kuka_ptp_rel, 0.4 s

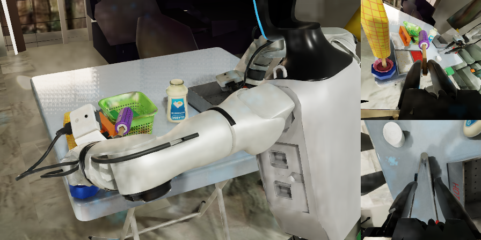R joints -50 -82 40 -13 36 59 47, 255 -231 60, 16 19 -97, 82 -58 2, 43. L joints -36 91 -47 -3 -96 4 -42, 288 161 138, 48 -81 -35, -67 -59 44, 9. Camera -261 594 571, 58 -66 -48, -75 -66 0

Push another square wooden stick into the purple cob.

R: PTP_REL {A1 -0.77, A2 2.77, A3 4.10, A4 5.21, A5 -4.65, A6 -3.61, A7 2.70}
R: GRIP(41.3)
L: GRIP(0.0)
